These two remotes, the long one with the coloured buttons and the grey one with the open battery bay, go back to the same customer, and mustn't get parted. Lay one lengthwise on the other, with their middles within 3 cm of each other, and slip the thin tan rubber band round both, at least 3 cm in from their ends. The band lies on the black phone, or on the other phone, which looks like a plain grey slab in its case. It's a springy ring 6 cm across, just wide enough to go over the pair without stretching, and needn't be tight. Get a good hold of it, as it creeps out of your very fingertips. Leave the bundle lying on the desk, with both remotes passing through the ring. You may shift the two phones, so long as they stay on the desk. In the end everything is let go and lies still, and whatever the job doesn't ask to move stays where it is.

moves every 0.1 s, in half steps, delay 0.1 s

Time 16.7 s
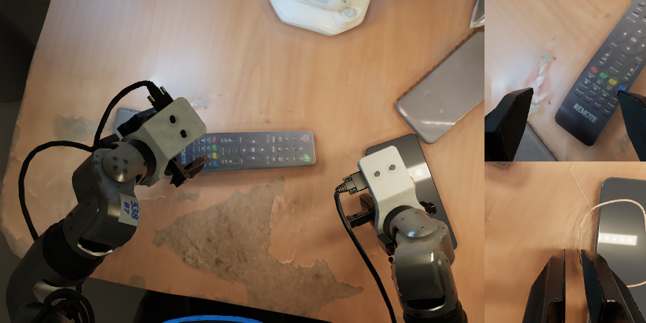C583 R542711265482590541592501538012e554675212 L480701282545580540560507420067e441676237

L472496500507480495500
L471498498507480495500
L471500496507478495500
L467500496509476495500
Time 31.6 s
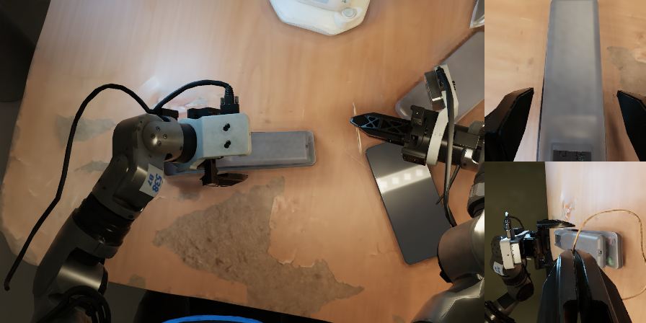C583 R534692287411532532531595490001e557653247 L498709279568573502503499400066e448677240

L504522501498500529500
L500522502500500530500
L496524503500500530500
L498524502500498530500
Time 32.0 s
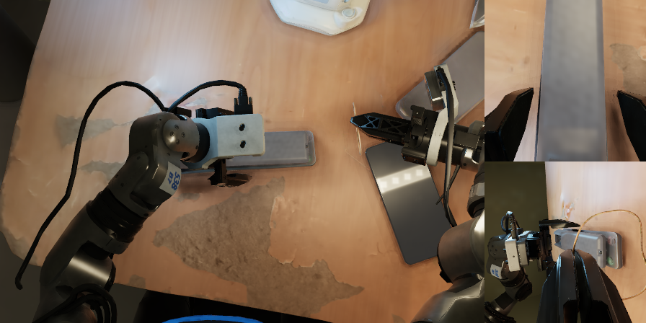C583 R534692287411532532531595490001e557653247 L499712278558582501503498400066e451676243

L499518504501498522500
L494510503502498514500
L495502505503500506500
L495500505503500504471
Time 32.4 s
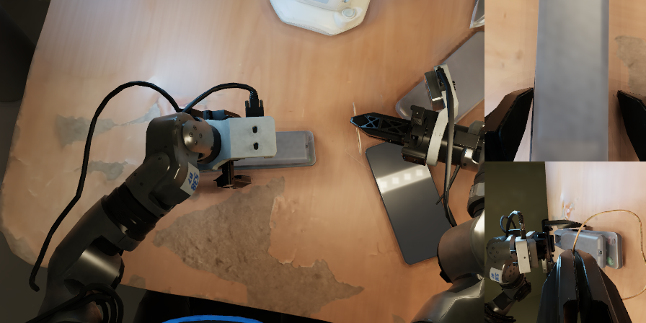C583 R534692287411532532531595490001e557653247 L499714278550586500504498400066e453675244

L497498506502500502471
L497498506502500502482
L497498506502500502487
L499498504502500502487
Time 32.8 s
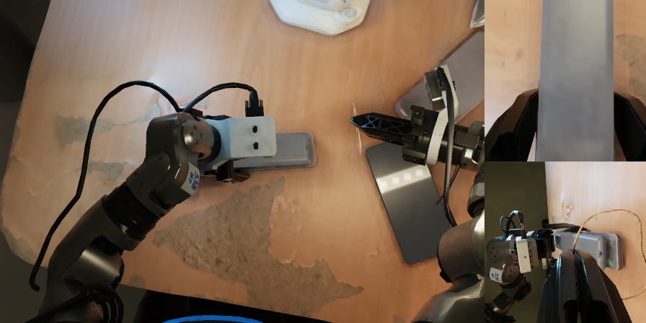C583 R534692287411532532531595490001e557653247 L499714278550587500504498400052e453675244

L498498502502500502487
R497504494 L498494502
R497508490 L500488502
R490508487e512510482 L500486502
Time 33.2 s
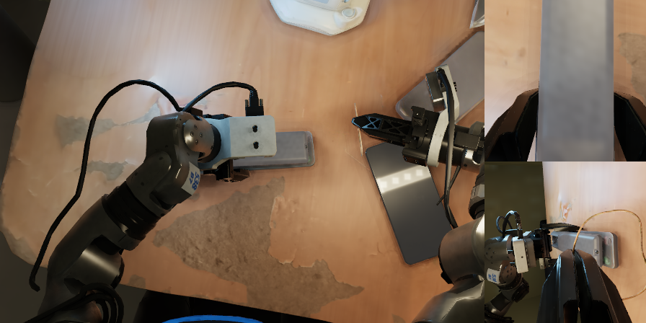C583 R534693287412534532532594490001e558653246 L499714279549587501504499400052e453675245

R486504490 L502484500
R489502491501498504499 L502486500
R489502493 L502488500
R491504493 L502490500
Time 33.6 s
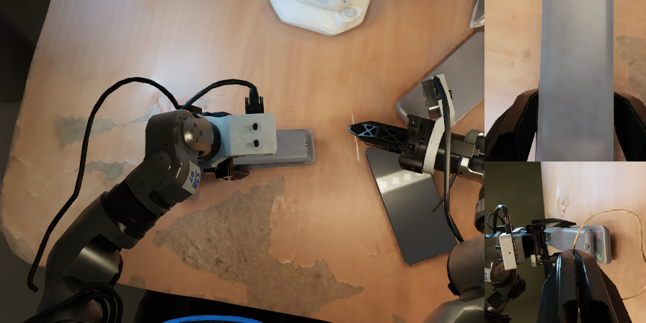C583 R533694285411534532532594490001e560654243 L499712279549587501504499400052e453674245

R489504491 L500490500500502500490
R487502494501500504499 L500488500
R487500496 L500488500
R488498498 L502488500
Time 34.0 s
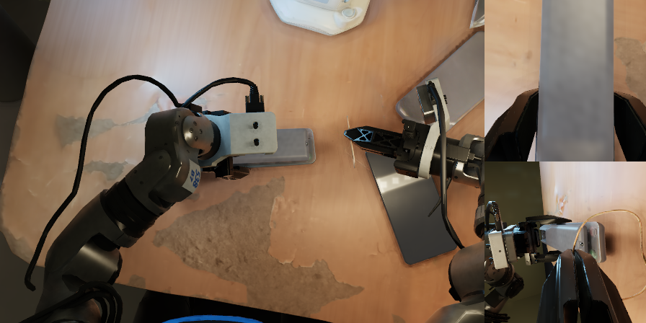C583 R532696283411533532532594489001e561655241 L499710279549587501503499400052e452674246

R487498496 L502488502
R489498495 L502488502500502498490
R487498496 L500490502
R487498496501500504499 L500488502
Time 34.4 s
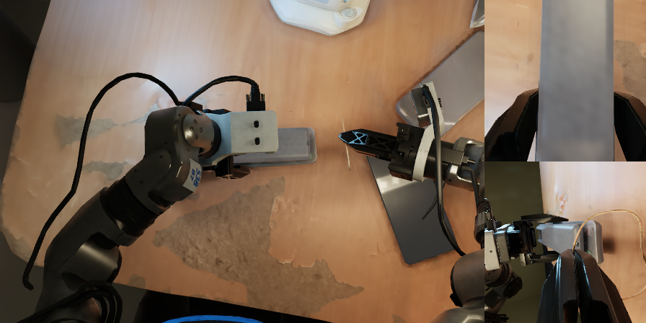C583 R530696283411533532532594489001e562656240 L499709279549587501503499400052e452673247

R487500496 L502488502
R492498497 L502490500
R494496499 L502492500e493492507
R494496501 L502494500e493492507
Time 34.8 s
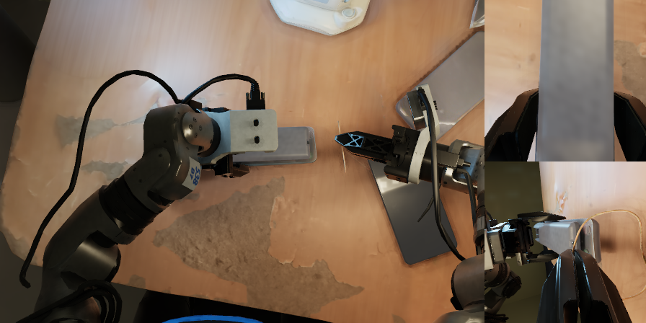C583 R529697282411533532531594489001e562657239 L499708279549587501503499400052e452672247

R496496501 L504498497
R496498499 L505498495
R496498499 L504498497
R496498499 L504498499
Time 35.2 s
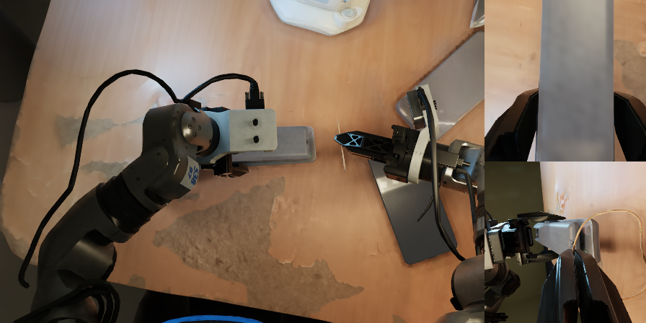C583 R529697282411533532531595489001e562657239 L498707279549587501503499400052e451672248

hold
hold
hold
R492498501498498500499
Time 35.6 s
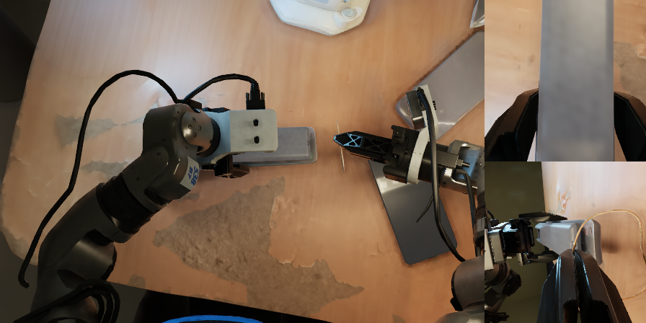C583 R529696282411532532530595489001e562657239 L499707279549587500502499400052e451672248

R484498502496496501499
R478498503494496501499
R476498505494496501499
R476500503
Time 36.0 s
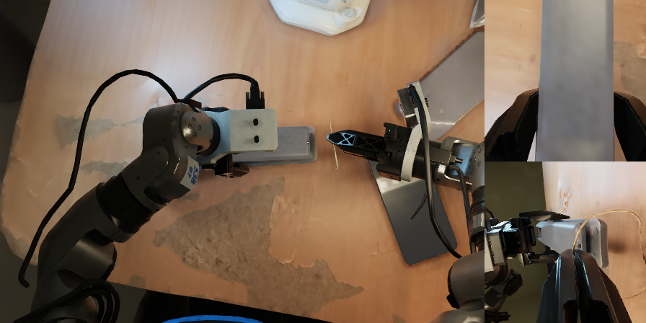C583 R525696282410532529530595488001e561658239 L499707279549587500503499400052e451671248

R474498502
R468496500
R464494501
R470494502
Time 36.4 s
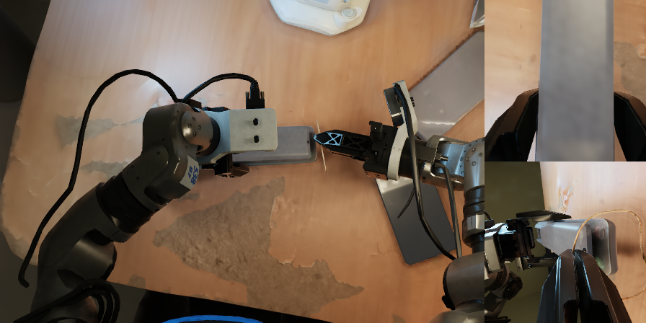C583 R521697282410533528531594486001e560659238 L499707279549587500503499400052e451671248

R470494502
R468496500
R470494502e484526490
R470494502e483530490
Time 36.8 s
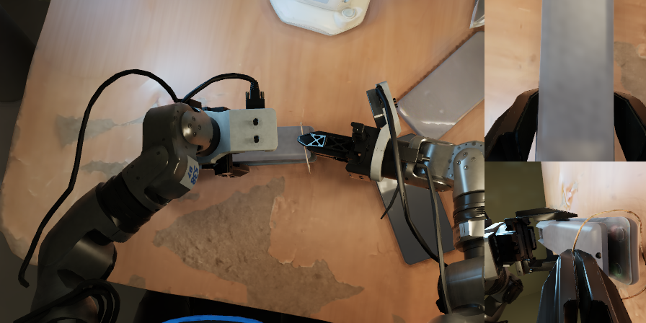C583 R516697282410533528530594486001e560662237 L499707279549587500503499400052e451671248

R472494502
R480498501
R476494501
R474494500
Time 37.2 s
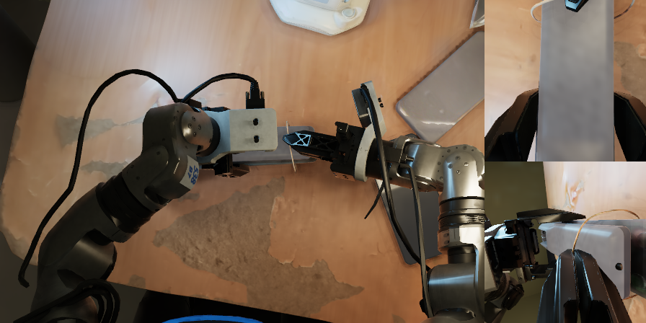C583 R512697282410533528531594486001e557666236 L499707279549587500503499400052e451671248

R474496500e477524495
R480496501e477522495
R486498500
R492502499
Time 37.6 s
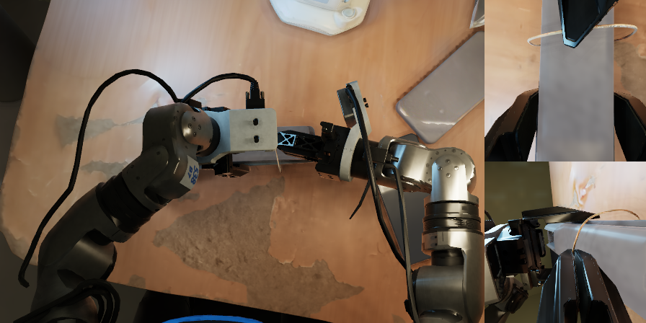C583 R508696283410532529529595486001e554669235 L499707279549587500503499400052e451671248

R483502496
R485502496 L500504500
R490502497 L500508500
R496506499 L500512500500500498490
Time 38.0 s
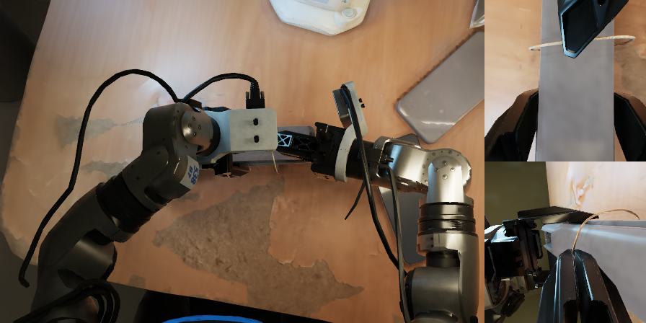C583 R506696282410533529530594486001e553670234 L499707279549587501503499400052e451672248

R496508499e488508502 L498514498
R495512497e488508502 L497516496
R498510498 L499514496500500498490
R502510500 L499514496
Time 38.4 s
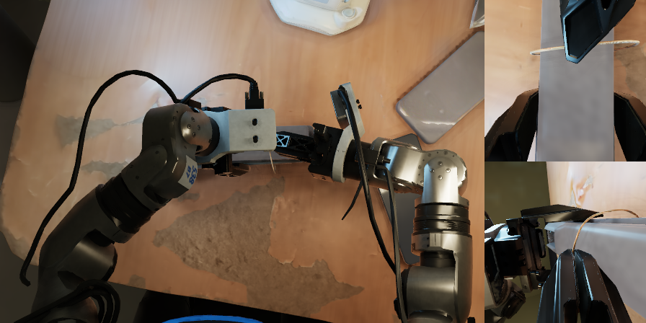C583 R506697282410532529529595487001e551671234 L499709280550586501503500400052e451672247

R498510498 L499514496499500496490
R498510498 L499516496
R498508498 L499512496
R498510498 L499512496
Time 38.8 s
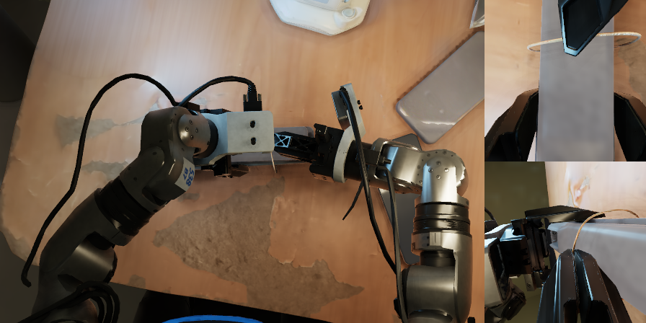C583 R506699282410532529529595487001e551671235 L499711280552586502503500400052e451673246

R498510498 L499512496498500498490
R498512498 L499516496
R498508498 L499512496
R498506498 L501508494
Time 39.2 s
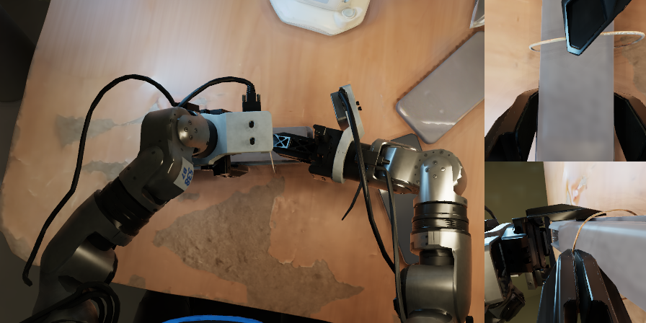C583 R506700282410532529529595486001e551671235 L499713280552585501503500400052e451674245

R498504498 L499504494
R498504498 L499504494
R498502498 L499504494
L499504494
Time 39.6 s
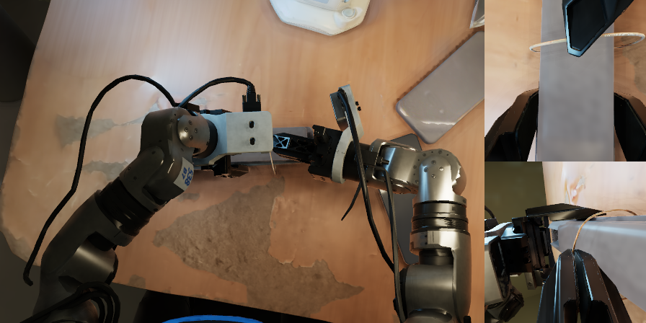C583 R506700282410532529529595487001e551671235 L499713280552585501503500400052e451674245

L499502496
hold
hold
hold
R500500500500500500514 L500502500500502498516
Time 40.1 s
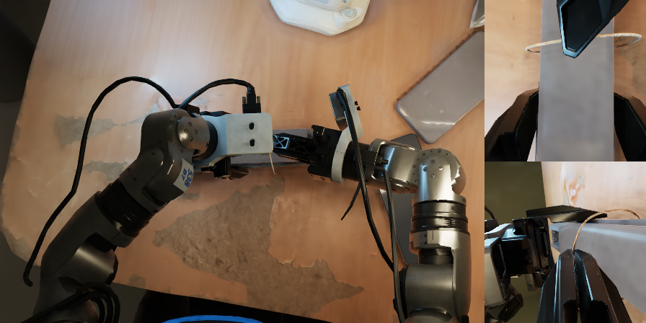C583 R506700282410533529530594487001e551671235 L499713279552585501503499400052e451674245

R500500500500500500508 L500502500500502498516
R500500500500500500505 L500502500500500500513
L496502501
L496502501
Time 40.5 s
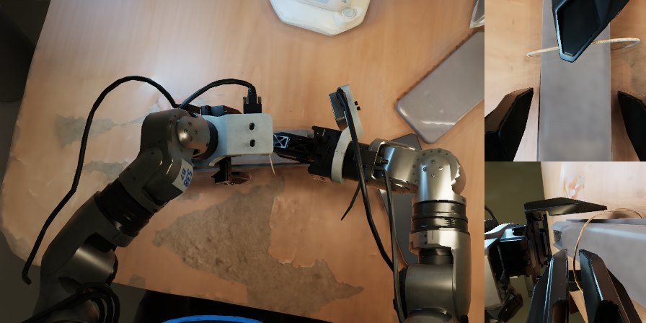C583 R506700282410533528530594487009e551671235 L499713279553585500502499400067e451674245

hold
hold
R508496497 L496494499
R516492496 L492488499
R523488493 L486478500
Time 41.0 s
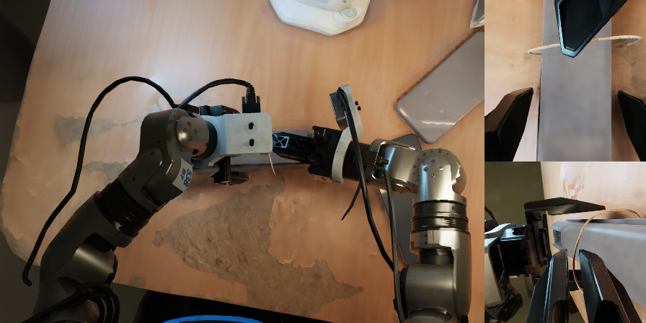C583 R507700282410534528531594487009e552670235 L499712279553585501502499400067e450674245

R525486493 L482474500
R519488493 L486474502
R520476497 L492464503
R522464499 L494452503
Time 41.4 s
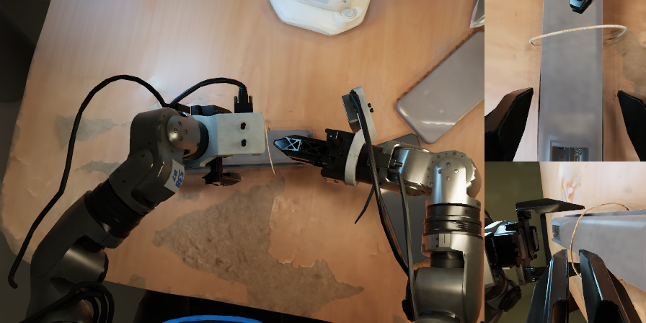C583 R510698281410534528531594487009e554669234 L496708278553585500502499400067e448672246

R533448504 L481436495
R539436507 L472426486
R538436513 L465432479
R534440515 L464442477
